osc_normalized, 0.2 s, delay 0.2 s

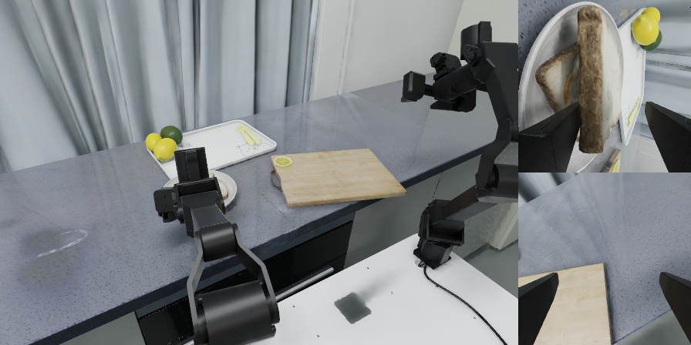R 221 -390 219, 74 -17 -65, -41 -88 -24, 85. L 341 199 75, 86 -24 -45, 44 -12 89, 52. Camera -288 383 545, 72 -41 -55, -49 -87 0

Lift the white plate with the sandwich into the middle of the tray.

[0.000, 0.000, 0.000, 0.000, 0.000, 0.000, -0.98, -0.118, 0.004, -0.047, 0.070, 0.264, -0.004, 0.56]
